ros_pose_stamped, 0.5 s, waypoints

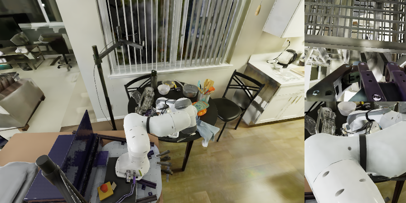R 571 -22 140, 27 85 -45, -96 26 -7, 25. Camera -489 -61 1211, 76 -4 -65, -5 -100 0
pose: {position: {x: 0.5707, y: -0.0220, z: 0.1402}, orientation: {x: -0.531, y: 0.667, z: 0.292, w: 0.434}}
gripper: {position: 0.0250}

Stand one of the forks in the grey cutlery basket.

pose: {position: {x: 0.5430, y: -0.0807, z: 0.1706}, orientation: {x: -0.462, y: 0.766, z: 0.245, w: 0.373}}
gripper: {position: 0.0253}
